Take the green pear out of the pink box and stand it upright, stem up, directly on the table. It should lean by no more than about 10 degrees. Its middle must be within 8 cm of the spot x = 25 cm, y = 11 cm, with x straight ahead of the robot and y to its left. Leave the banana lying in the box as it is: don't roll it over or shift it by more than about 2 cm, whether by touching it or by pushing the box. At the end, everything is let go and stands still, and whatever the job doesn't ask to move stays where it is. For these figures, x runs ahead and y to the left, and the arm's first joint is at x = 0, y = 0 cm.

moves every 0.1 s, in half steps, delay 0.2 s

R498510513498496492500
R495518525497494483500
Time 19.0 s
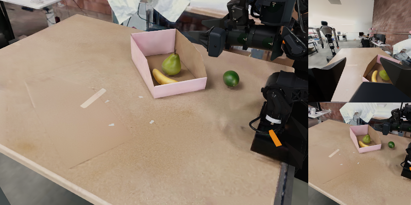C538 R529566417414508551551501586081

R490530539494488474500
R488538550492488466500
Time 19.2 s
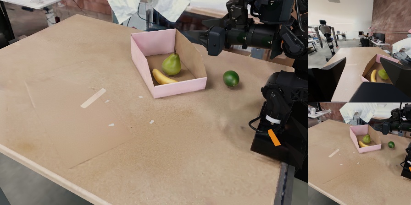C538 R529567419414511551551501586081

R489540555491486463500
R489540555491486463500
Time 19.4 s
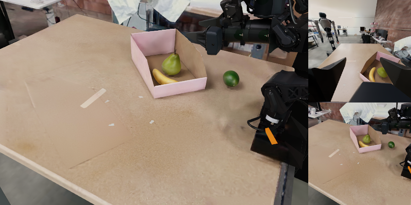C538 R528570423414521547547498588081

R489542558491486463500
R487542554491484463500
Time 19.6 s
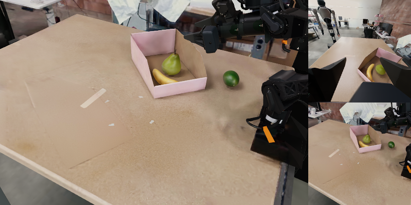C538 R527574428416534542543494590081

R489540555493486464500
R491542556491486463500
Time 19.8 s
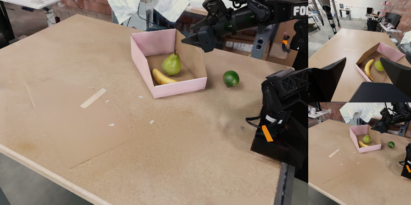C538 R526579434419547536537493593081

R491542556491486463500
R491540556491486463500
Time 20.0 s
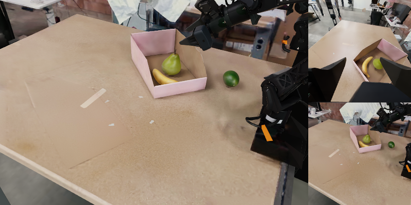C538 R525583440424558530531491595081

R491542556491486463500
R491542556491486463500
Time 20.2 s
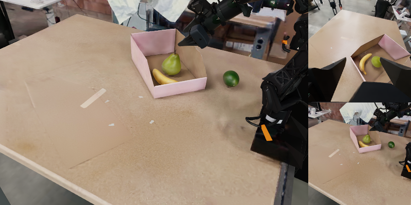C538 R524586445431568524525491596081

R492542555491486463500
R492540555491488463500
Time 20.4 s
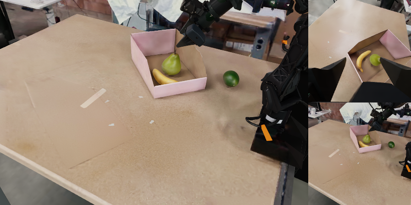C538 R523590451439577519519491598081

R492540555491486463500
R491540556491486463500
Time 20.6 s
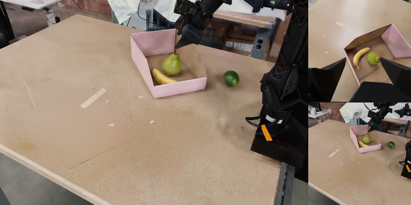C538 R523594457449585514512491599081

R492540555491486463500
R493538556491488463500
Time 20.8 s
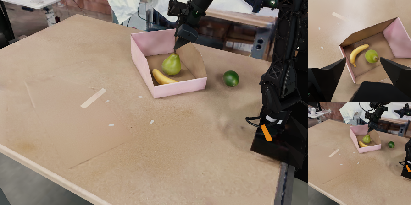C538 R522598462460591509506493600081

R496526534494492477500
R496522527496492481500
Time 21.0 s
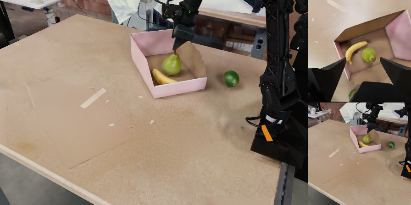C538 R521601468472596504501496600081

R494522530495492479500
R496522534496492478500
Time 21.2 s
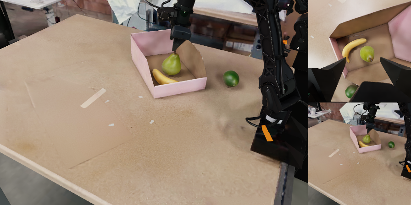C538 R520604471479598502497497600081

R498516521498494484500
R498512518498496489500
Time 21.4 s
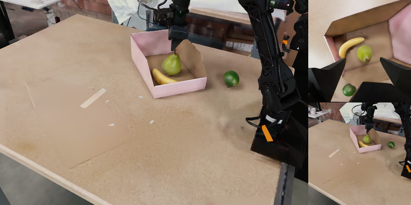C538 R520606475486599500494499600081

R497512515496496488500
R498512513497496491500
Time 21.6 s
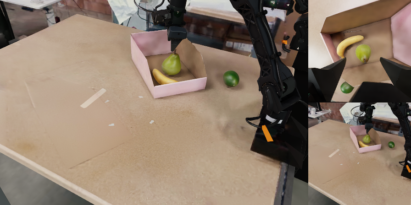C538 R519607477491600499492500600081

R499510512498498492500
R498508511499498494500
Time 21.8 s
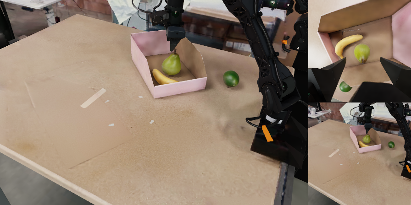C538 R519608478495600498491502600081

R500508507497498493500
R498508506497498493500
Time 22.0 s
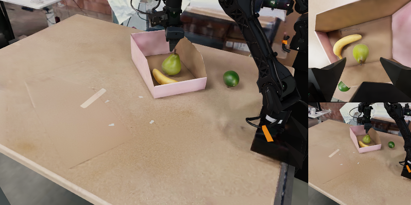C538 R519609480497600497490502599081

R500508507499498494500
R500506507499498494500
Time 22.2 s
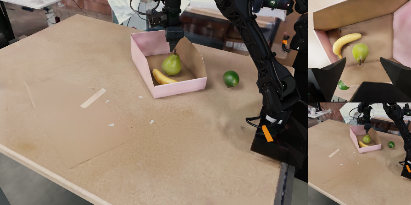C538 R519610481499600496489504599081

R499504504
hold
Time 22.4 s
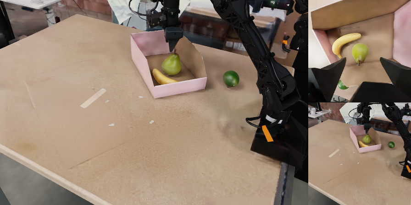C538 R518610481501600496489504599081

hold
hold
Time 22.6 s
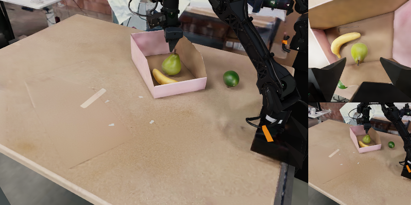C538 R519610482502600496488504599081

hold
R506524495
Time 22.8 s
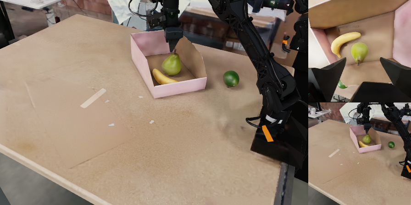C538 R519611482502600496488504599081

R511546491
R513560492
R511554495
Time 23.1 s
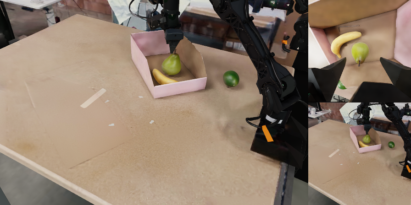C538 R520614481503600496488505599081

R508544496
R505534496
